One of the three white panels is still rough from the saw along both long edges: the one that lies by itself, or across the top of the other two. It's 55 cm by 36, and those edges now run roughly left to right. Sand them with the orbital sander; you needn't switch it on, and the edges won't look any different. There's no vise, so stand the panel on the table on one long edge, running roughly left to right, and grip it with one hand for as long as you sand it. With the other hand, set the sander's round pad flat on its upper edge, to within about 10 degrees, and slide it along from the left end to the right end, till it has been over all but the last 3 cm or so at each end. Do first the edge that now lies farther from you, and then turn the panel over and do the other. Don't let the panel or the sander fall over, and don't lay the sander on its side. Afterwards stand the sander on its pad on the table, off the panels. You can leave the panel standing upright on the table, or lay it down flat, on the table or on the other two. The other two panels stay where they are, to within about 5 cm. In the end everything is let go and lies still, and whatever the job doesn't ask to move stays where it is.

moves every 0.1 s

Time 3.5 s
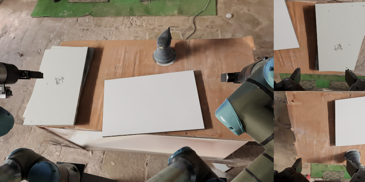C561 R561664341506588547400502510087 L357665365505588547401500511087

R497503506
R494506511499500500500
R486512524497501501500
R482516532495502501500
R473523547494502501500
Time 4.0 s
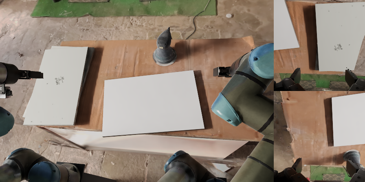C561 R556669351506590543401501511087 L357665365505588547401500511087

R470526555494502501500
R464530563493502502500
R464530564492503502500
R463531565492502501500
R463531565492502501500
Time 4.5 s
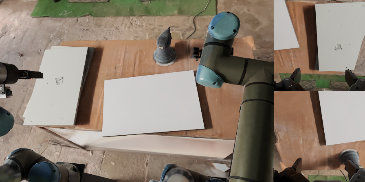C561 R540683379505595531401501514087 L357665365505588547401500511087

R463531566493502501500
R463531566492503502500
R463532566492503502500
R462532565492503502500
R462532565492502501500
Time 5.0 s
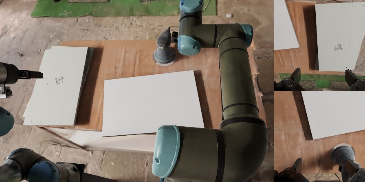C561 R524697409503598519402500518087 L357665365505588547401500511087

R462532565492502501500
R463532565492502501500
R463533564492503502500
R464532562492503502500
R464532561493503502500
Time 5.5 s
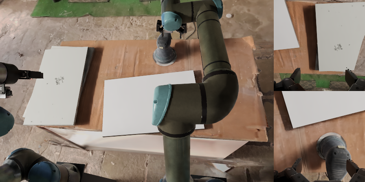C561 R507711439501600507403500522087 L357665365505588547401500511087

R469526552494502501500
R474524544495501501500
R483516529496501501500
R487512521
R494506509
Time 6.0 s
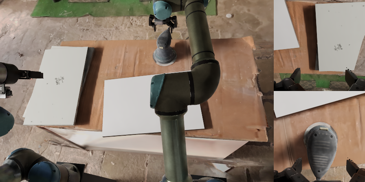C561 R498719455500600501403500524087 L357665365505588547401500511087

R497503504
hold
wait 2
R502506500499503500500
R504512500499506500500
R506526500499508500500
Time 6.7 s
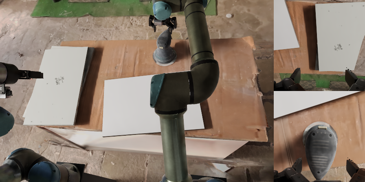C561 R498723455500600500404500528087 L357665365505588547401500511087

R506535500499509500500
R504537500500506500500
R502534501
R501526500
R501515501
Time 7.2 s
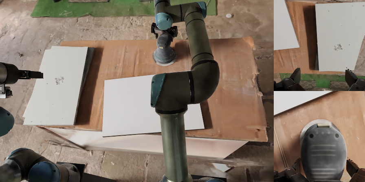C561 R500737455500600499406500535087 L357665365505588547401500511087

R501508500500500500460
R501504500500500500460
R501501500500500500460
R500500500500499500460
R500500500500499500460
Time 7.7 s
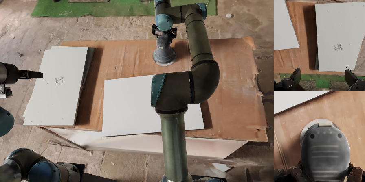C561 R500738455500600499406500534075 L357665365505588547401500511087

R500500500500500500460
R500495500 L502507501499503501500
R500490500 L505514503498506502500
R506479499 L511530506496513503500
R513471500 L515540509495518505500
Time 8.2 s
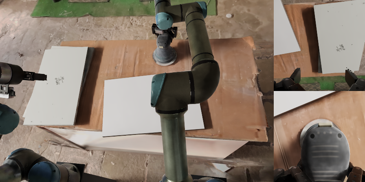C561 R501735454500600498406500535075 L360671366507590544402497521087

R534471496 L517550510494522506500
R549475494 L518551511494523506500
R565482490501499500490 L519553511494523506500
R570484490 L519553511494523506500
R574486489 L519553510494523506500
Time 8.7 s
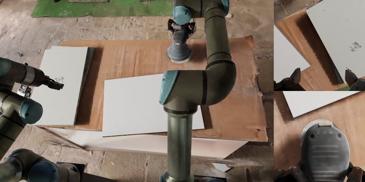C561 R526728450500600498406500534075 L368695371511594532417492555087

R574487489501499499490 L519553510494523506500
R573488489 L518553511494523507500
R573490489 L519553511494523507500
R574492489 L519553511493524506500
R574495489501499500490 L519553510493524506500
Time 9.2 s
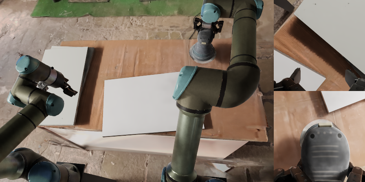C561 R559726444500600498406501533075 L376719376511598518444491582087

R574497489 L518553510493523506500
R573498489 L518553510494523507500
R573498489501499500490 L518553511494523506500
R573500489 L518553511494524507500
R561506491 L517550511494522506500
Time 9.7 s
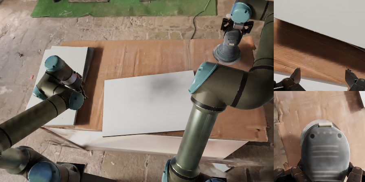C561 R592726438499600499405500532075 L385743381505600505478496597087

R548512493 L517548510495521506500
R526520497 L515540507496515504500
R514526499 L514534505498510503500
R502523500 L512525503499504501500
R502517501 L511521502
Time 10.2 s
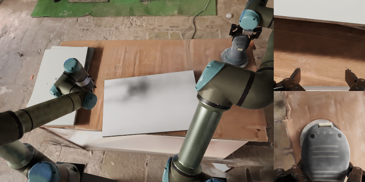C561 R601736437499600499405500532075 L391759383500600500497500600087

R501508501 L508514500
R502505501 L506510500
L503505500
L501503500
hold
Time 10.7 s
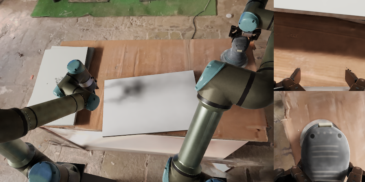C561 R602738437500600499405500532075 L393762383500600500497500600087

hold
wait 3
R500499500500499500514 L502504499
R500499500500499500512 L504507500
R500499500500500500512 L508512500
R500499500500500500508 L511514501
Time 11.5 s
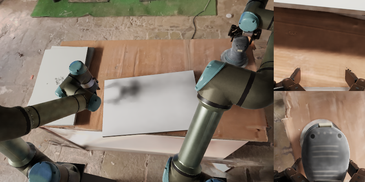C561 R602738437500600499405500532087 L395765383500600500497500600087

R500495500 L515512502
R499489500 L517508503
R500477499 L521502506500502500500
R500469498 L523500508
R504465491499499504500 L524499509500503500500
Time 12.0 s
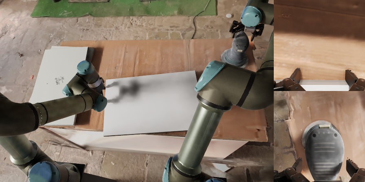C561 R602729436499600499405500531087 L403768385500600500498500600087

R507467483497498507500 L524500509500503500500
R515477468495497514500 L524500509500504500500
R519485458493496519500 L525500509500504500500
R524496447493496524500 L525499509500503500500
R524501443494496527500 L525499508500503500500
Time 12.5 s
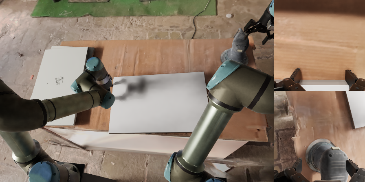C561 R610720419473596490407477527087 L414768389500600500504500600087

R524507439496497530500 L525499508500503500500
R523507440498498531500 L526500508500503500500
R522510441502501533500 L526500508500503500500
R522511441506504534500 L525500508500503500500
R523515442510508535469 L525499508500504500500
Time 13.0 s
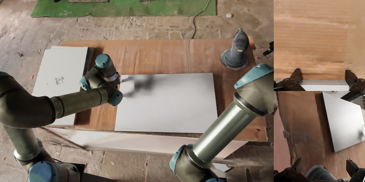C561 R620723391430571494430433526086 L425768393499600500508500600087

R524517443512511535469 L526499508500504500500
R529521448515516533470 L526499507500504500500
R532522452517519531486 L526500506500503500500
R537525456519523528500 L525500506500503500500
R539525459519524525500 L526500506500503499500
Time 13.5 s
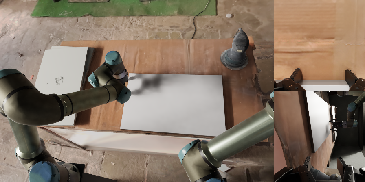C561 R635732368409527530477404515056 L437768396499600500513500599087

R537528466516523520500 L526499506500503499500
R532531473514520516500 L526499506500503500500
R519535484509514511500 L526499505500503500500
R510538490506510508500 L526500505500503500500
R499541499502504504500 L526500505500504500500
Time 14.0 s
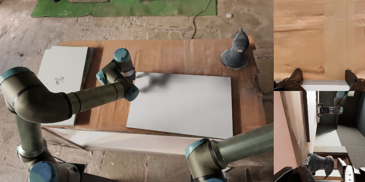C561 R645747359417502555499400501056 L448768398500600500518500598087

R496543502501502502500 L527500505500504500500
R493540505 L526499504500504500500
R492535504 L526500504500503500500
R494525503 L526499503500503500500
R495518502 L526500504500503500500
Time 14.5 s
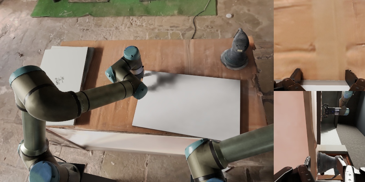C561 R643761360417501556499400500056 L459768400500600500523500597087

R497510502 L526499503500503500500
R498506501 L527500503500503500500
R498502501 L527500502500503500500
R499502500 L527500502500504499500
R499502500 L526500502500504500500
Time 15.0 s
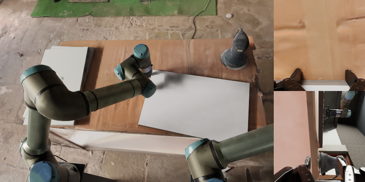C561 R643763360417501556500400500056 L471768401500600500527500596087

L527499502500504500500
L527500502500503500500
L526500502500503500500
L526500501500503500500
L527499500500503500500
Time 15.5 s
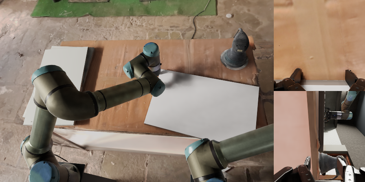C561 R643763360417500556500400501056 L482768402499600500531500595087

L527500500500503500500
L527500500500504500500
L527500500500504500500
L526500500500504500500
L523498500
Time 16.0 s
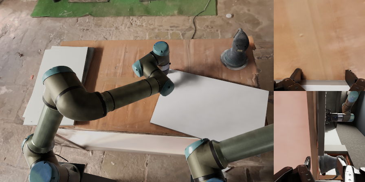C561 R643763360417500556500400501056 L494768402499600500537500593087

L520496500500503500500
L508486502
L499477505
L487465507
L482456510
